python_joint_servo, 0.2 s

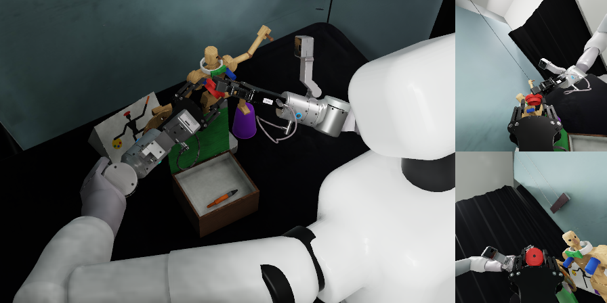R joints 37 34 -62 -89 89 -20 30, 472 68 316, 43 82 38, 83 -20 -52, 49. L joints -82 62 107 -95 -43 -44 -11, 466 100 307, 41 -91 7, -75 -38 -55, 49. Camera -246 435 1118, 55 -29 -79, -46 -89 1
right.servo_j([0.645, 0.591, -1.089, -1.555, 1.561, -0.344, 0.529])
right.gripper.move(0.049)
left.servo_j([-1.435, 1.076, 1.873, -1.660, -0.757, -0.770, -0.183])
left.gripper.move(0.049)

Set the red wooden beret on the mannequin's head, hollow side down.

right.gripper.move(0.040)
left.servo_j([-1.435, 1.104, 1.877, -1.662, -0.761, -0.785, -0.200])
left.gripper.move(0.051)
